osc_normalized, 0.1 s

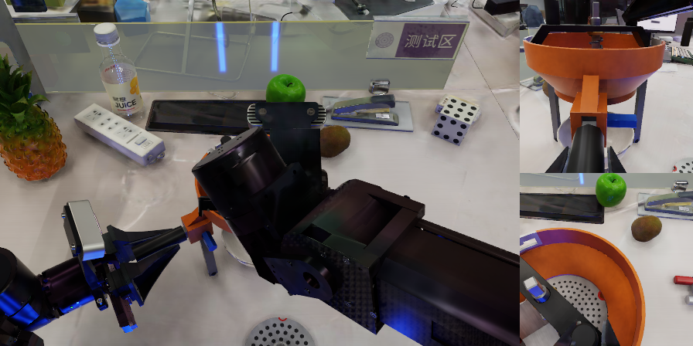R 389 -57 209, 82 -4 -58, -4 -100 1, 14. L 364 88 126, 48 -88 4, -88 -48 -1, 20. Camera 71 -26 604, 65 -1 -76, -1 -100 0

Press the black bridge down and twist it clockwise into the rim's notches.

[-0.001, -0.002, 0.002, 0.000, 0.000, 0.000, 1.00, 0.000, 0.000, 0.000, 0.000, 0.000, 0.000, 1.00]
